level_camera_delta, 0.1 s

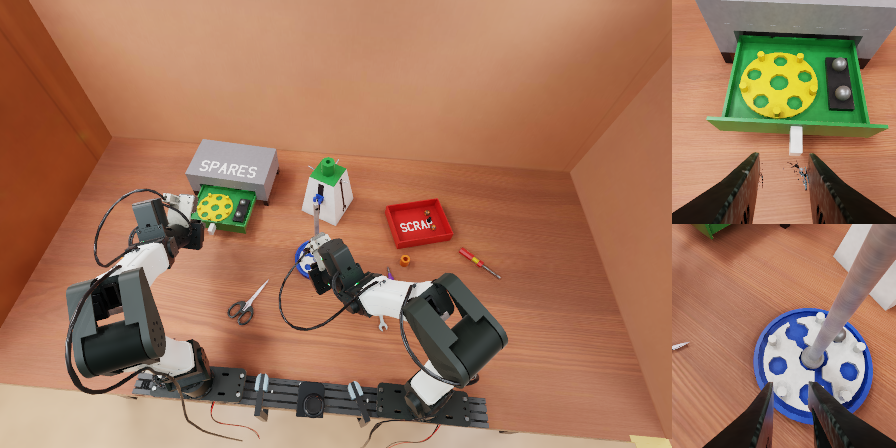R -25 839 433, -41 67 62, 83 -1 56, 23. L -343 803 522, 10 66 74, 99 0 -13, 30. Camera 920, 2 83 55, 100 -2 0

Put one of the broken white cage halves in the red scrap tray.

R490513506502505502499 L500500500500500500499
